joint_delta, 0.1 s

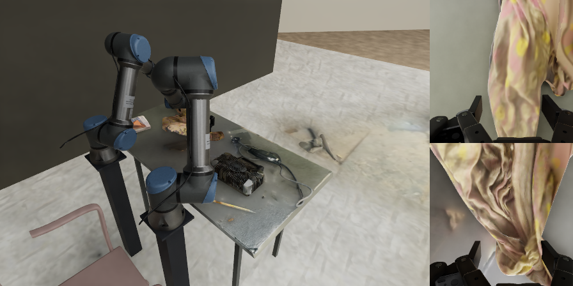R joints -44 -117 -104 -49 90 -39, 507 50 25, 0 0 -100, 99 -10 0, 74. L joints -70 -119 -101 -50 90 122, 616 362 32, 0 0 -100, -97 23 0, 73. Camera -365 -943 904, 57 59 -58, 72 -70 0

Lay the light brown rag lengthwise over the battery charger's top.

R500496498506500500499 L499497498505500499501
